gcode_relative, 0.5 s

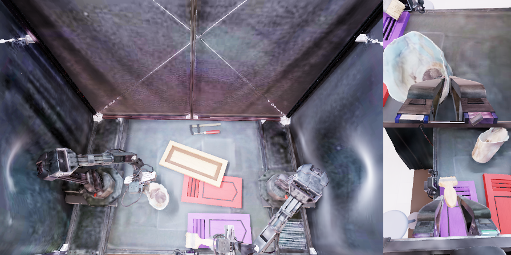R -258 -95 156, 5 76 -65, 100 -3 5, 27. L -37 221 100, -60 -22 -77, -16 98 -15, 5. Camera -217 4 1241, 43 0 -90, 1 -100 1

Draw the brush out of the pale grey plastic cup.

T1 G91 G1 X1.8 Y0.1 Z-5.8 A-0.4 B-0.2 C0.4 S15.8
T2 G91 G1 X0.0 Y0.0 Z0.0 A0.0 B0.0 C0.0 S2.7
